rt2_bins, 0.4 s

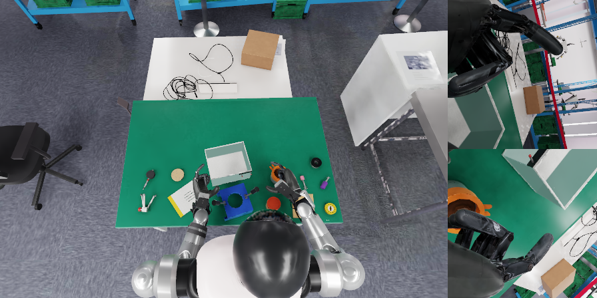R 389 -158 239, 34 87 -36, 93 -26 25, 102, tips 36 86 146, 49 180 147, 30 99 79, 7 105 80, -18 110 73. L 365 119 323, 45 -82 36, -85 -51 -10, 101, tips 96 -77 130, 95 -173 137, 48 -91 76, 27 -99 79, 11 -103 74. Camera 51 53 1287, 42 0 -91, -4 -100 -2

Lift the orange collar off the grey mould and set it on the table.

0 148 91 79 38 167 133 0 128 128 128 128 128 128 128 128 128 128 128 128 128 128 128 128 128 128 128 128 128 0 128 128 128 128 128 128 128 128 128 128 128 128 128 128 128
